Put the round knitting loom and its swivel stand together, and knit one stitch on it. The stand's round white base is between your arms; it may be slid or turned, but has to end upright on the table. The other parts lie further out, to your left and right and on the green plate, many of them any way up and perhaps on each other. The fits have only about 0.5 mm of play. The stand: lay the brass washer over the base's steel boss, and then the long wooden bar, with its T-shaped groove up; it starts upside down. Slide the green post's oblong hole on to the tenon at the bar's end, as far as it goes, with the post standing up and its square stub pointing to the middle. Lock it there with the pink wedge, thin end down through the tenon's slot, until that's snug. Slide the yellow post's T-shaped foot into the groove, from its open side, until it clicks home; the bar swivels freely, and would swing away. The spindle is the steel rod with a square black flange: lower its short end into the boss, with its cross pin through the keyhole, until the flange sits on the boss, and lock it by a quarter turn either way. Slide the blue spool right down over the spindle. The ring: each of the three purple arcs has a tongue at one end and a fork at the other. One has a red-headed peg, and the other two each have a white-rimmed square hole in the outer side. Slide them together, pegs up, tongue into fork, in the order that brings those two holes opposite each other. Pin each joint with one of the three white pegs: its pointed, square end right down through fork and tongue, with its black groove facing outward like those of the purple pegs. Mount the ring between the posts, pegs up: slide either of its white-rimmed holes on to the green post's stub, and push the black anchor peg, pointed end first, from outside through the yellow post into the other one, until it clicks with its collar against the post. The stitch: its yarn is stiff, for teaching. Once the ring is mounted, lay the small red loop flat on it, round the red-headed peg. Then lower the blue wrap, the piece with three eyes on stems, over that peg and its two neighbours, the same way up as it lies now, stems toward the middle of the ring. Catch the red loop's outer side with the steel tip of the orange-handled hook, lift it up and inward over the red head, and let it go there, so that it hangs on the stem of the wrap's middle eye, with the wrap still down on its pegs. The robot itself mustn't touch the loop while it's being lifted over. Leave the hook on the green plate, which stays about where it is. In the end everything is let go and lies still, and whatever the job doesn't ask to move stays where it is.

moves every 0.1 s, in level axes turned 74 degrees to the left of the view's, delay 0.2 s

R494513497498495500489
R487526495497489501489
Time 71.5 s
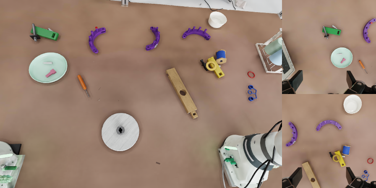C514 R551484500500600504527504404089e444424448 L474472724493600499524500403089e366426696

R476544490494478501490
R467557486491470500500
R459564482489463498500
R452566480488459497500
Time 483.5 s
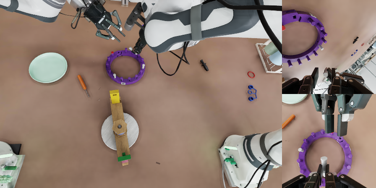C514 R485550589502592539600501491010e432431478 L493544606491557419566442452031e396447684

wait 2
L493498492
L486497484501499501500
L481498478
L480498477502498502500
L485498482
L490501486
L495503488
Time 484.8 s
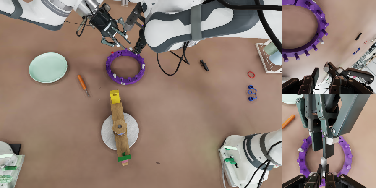C514 R485550589502592539600501491010e432431478 L486545597491558419567443451031e393444680

L502505489
R499501498 L503506489
R499501498 L504508489
R499501498 L504507490
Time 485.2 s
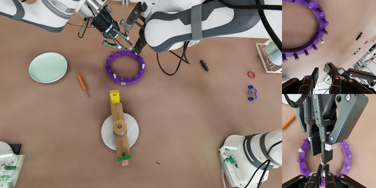C514 R485550590502592539600501491010e432431478 L485546595491559420566443451031e393444680

L505506491
L505506493
L506505494
L506505494
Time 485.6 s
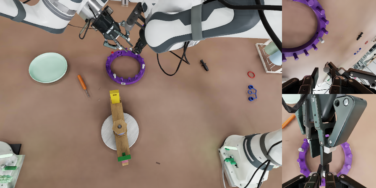C514 R485550589502592539600501491010e432431478 L484546594491559420566444451031e393444679

L506505494
L506504494
L506502496
L507500498
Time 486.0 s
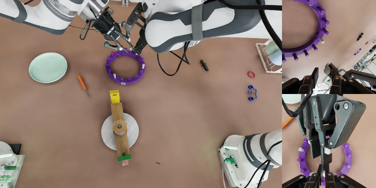C514 R485550589502592539600502491010e432431478 L484547593491559420567444451031e393445679

L506498500
L503498501
hold
L498500500
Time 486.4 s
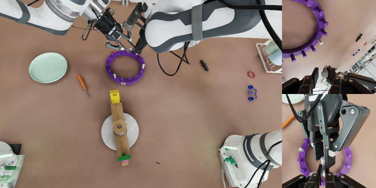C514 R485550589502592539600502491010e432431478 L486548592492558419568444453031e395446679

L497500500
L497500500
L497501501
L497501501
L497501501
L497501501
L498501501
L498501502
L498501502
L499501502501501500469
L499500501501500500469
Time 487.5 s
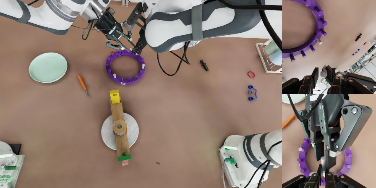C514 R485550589502592539600502491010e432431478 L486548592491558419568444453031e395447679

L500500501500500500470
L500499501500500500486
L500499501500500500487
L500499501500500500487
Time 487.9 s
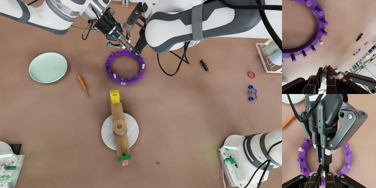C514 R485550589502592539600502491010e432431478 L486548592491558419568445452013e395447679

L500499501500500500487
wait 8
R500500500500501500522
R501500500500501500522
R501500500500501500522
R501500500500501500512
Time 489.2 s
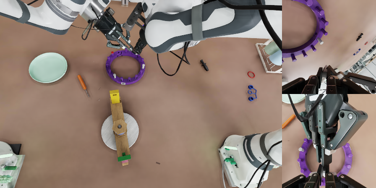C514 R485550589502592539600502491015e432431478 L485548592491558419568445452013e395447679

L499499498
L499499497
L499499497
L499499497
L499499498
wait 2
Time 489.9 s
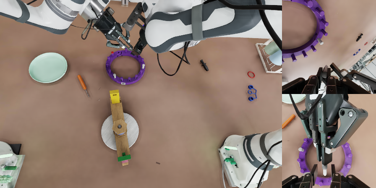C514 R485550589502592539600502491032e432431477 L486548593491558419568445452013e395447679

R499493498
R499487495
R499480492
R498475489
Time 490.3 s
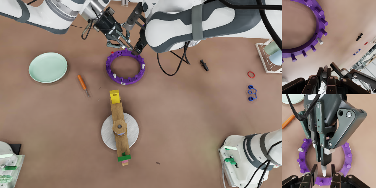C514 R485550589502592539599502490032e432431477 L486548592491558419568445452013e395446679

R497474485
R496474483
R496482486498498499500 L500500500501491512490
R497490489498498499500 L500500500503482524490
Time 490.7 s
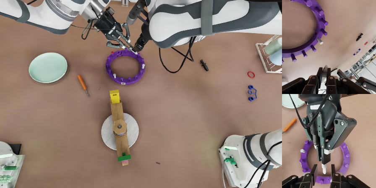C514 R485543588502592540599502489032e431429474 L486548592491558419568445452013e395446679

R497496492497498499500 L500500500504476533490
R499500493497499499500 L500500500504473537490
R499501495497499499500 L501500500504472538490
R500500495 L501499500503471539490
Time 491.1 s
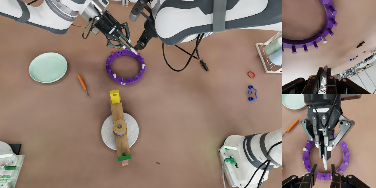C514 R485540586502592540599503490032e430427470 L485548592491559420586465464013e395446679

R500499496 L502498500503471539490
R500499498 L502498499503470539490
R500498499 L502498499503470539490
L502497499502470539490
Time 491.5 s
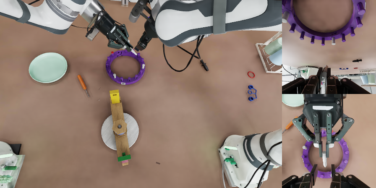C514 R485540585502592538600502490032e430427470 L485548593490560420600505492013e395446678

L502497499502470539490
L502497499502470539490
L502498499503470539490
L502497499503470540490
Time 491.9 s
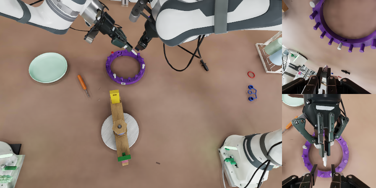C514 R485540585502593538600501491032e430427470 L485548593491560420587544523013e394446676

L502497499502470540490
L502497499502470539490
L503498499502470539490
L503498499502470539490
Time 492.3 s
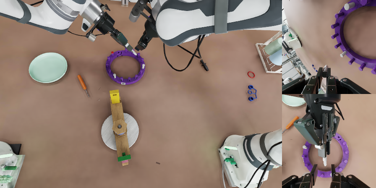C514 R484540585502593538600501490032e430427470 L485548593491560420550572548013e394446675

L502498498501479527490
L502497498500488515490
L502497498499495507490
L502497499498497503490
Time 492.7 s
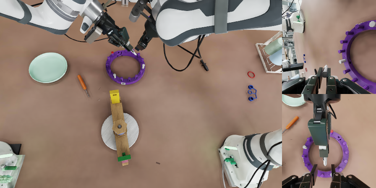C514 R484540585502593538600501490032e430427470 L485549593491560420509580559013e394446674

L503498499498498502490
L503498499
L502499499
L502499499
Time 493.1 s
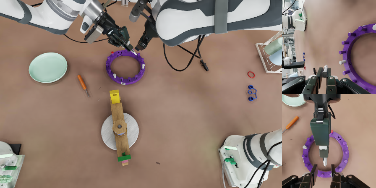C514 R484540585502593538600501490032e430427470 L485548593491559420504581559013e393446674

hold
hold
hold
hold
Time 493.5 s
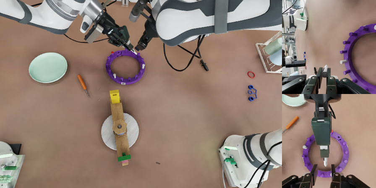C514 R484540585502593538600501490032e430427470 L485548592491558419503581558013e393446674

hold
R504487496500503500500
R508473491500506500500
R522459487498517500500
R533450484497528501500
R541451481497537502500 L502493512
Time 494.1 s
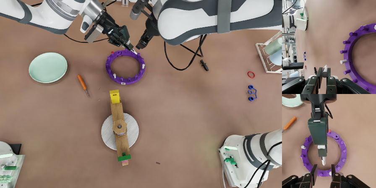C514 R487537584505593537599501486032e430426468 L485547592491558419503581558013e393446674

R544456480497542503500 L503484524
R542466479496544503500 L506484532506510498490
R540474478496544504500 L508487536512521497490
R537480478497545504500 L510493533519531494490
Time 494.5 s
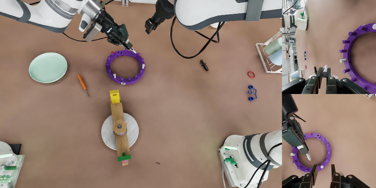C514 R499523576516595529586501449032e430423461 L486546595490558419503581558013e394446674

R536483477497545504500 L515501527522535493490
R534487475497545504500 L520511519522537490490
R533490475497545505500 L522519514522538488490
R532494475498545505500 L524524510521538485490e531560468
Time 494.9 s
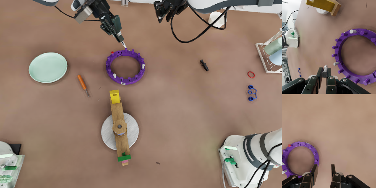C514 R510518566522596515552502415032e431423460 L486540605472571435526571566013e396449674

R533498475498545504500 L524525510519540483490e526558467
R533502475499545504500 L524525512517541481490
R532505475499545504500 L524523513516541479490
R530507475500545505500 L525523515513541478490
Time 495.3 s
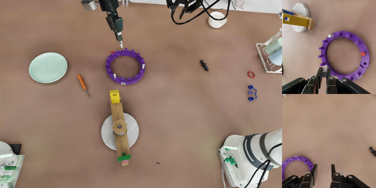C514 R516516555520598504511502401032e432423460 L489544608463584459554555564013e403460668

R528509475501545506500 L524523517512541477490
R525511475503545506500 L524527517509541476490
R524514476504546506500 L523531517507541475490
R521517475505546506500 L517538518505538477490
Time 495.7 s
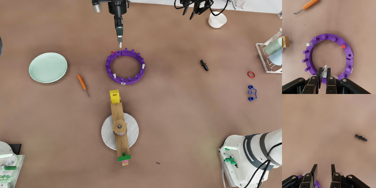C514 R526518542515599494458500409032e434424461 L495551609472595488588530537013e403467659

R520519475506546505500e513504502 L510540521504535479490
R517523474507546505500e512503498 L501537521503525486490
R514526472508546504500 L496532519503516492490
R511530472509545503500 L494518515503510496490
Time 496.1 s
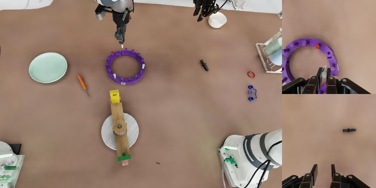C514 R532522530507599491420501441032e437425461 L503564610492600497600508505013e401464656

R509533473510545502500 L497506511503507497490
R506536472510545501500 L499498508502506497490
R504538470511546500500 L501495507502506496490
R501543468511546499500 L501495507502506496490
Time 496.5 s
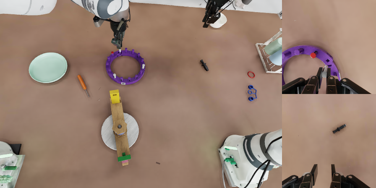C514 R536529519502600493402500480032e439425460 L501571613494600498600506499013e400463656

R497546467511546498500 L500496507502506497490
R491554466511546497500 L498497506502504498490
R487560466511545497500 L497498503
R483562469510540496500 L498499501
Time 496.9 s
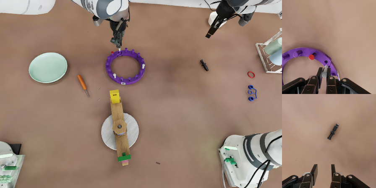C514 R538543507501600498404502528032e440425458 L502570614496600499600503496013e400462657

R482562472508535496500
R490554482505523497500
R499547492503514497500
R507531499501507497500 L501501499
